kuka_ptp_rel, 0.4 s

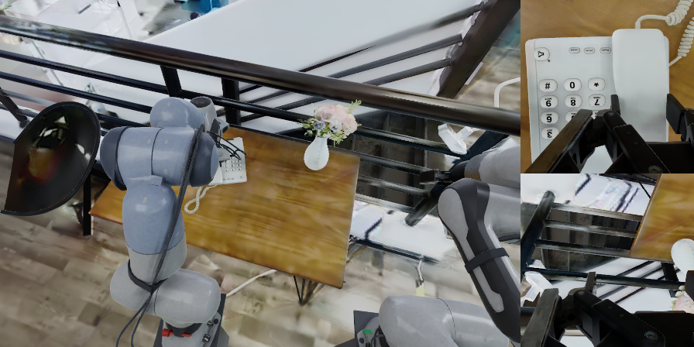R joints -1 -64 -8 -160 -4 125 -5, 345 -355 399, 47 2 -88, -1 100 1, 88. L joints -5 21 9 -125 -6 146 -6, 561 346 73, 0 0 -100, -24 97 0, 48. Camera -140 74 1064, 56 6 -82, 12 -99 0

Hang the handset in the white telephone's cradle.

L: PTP_REL {A1 -0.03, A2 -0.26, A3 0.04, A4 -0.09, A5 0.05, A6 -0.27, A7 0.00}
L: GRIP(8.5)
